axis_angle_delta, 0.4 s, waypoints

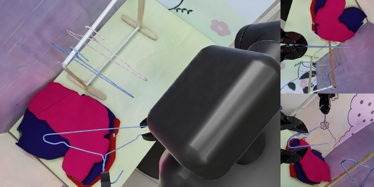R 121 60 231, 62 78 -8, 60 -54 -59, 45. L 140 245 355, 61 -53 -59, 26 -57 78, 4. Camera 127 76 1012, 11 -16 -98, -82 -58 0

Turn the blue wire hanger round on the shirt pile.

right position: 0.1 0.2 0.0; rotation: 0.13 0.99 -0.03 0.4; gripper: 10.4
left position: -0.1 0.0 0.0; rotation: 0.59 -0.54 -0.59 13.0; gripper: 0.0
